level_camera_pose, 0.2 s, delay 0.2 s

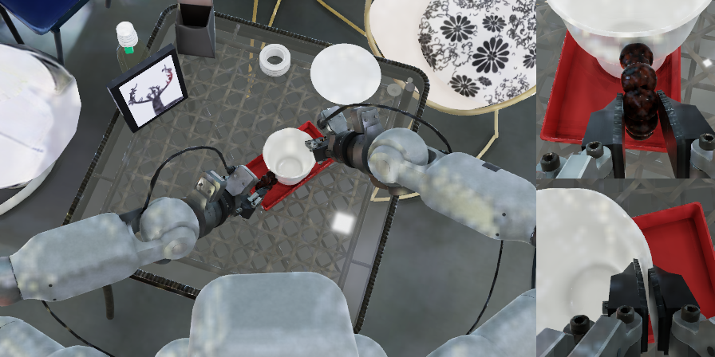R 82 1326 620, -41 80 43, 86 19 47, 7. L -13 1337 533, 49 71 51, 73 -1 -68, 18. Camera 1407, 0 92 38, 100 0 0
R521832405459580543586519547007 L497834383549571551573499432018

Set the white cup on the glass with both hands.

R521826405458580543586519547000 L497828383549571551573499432000
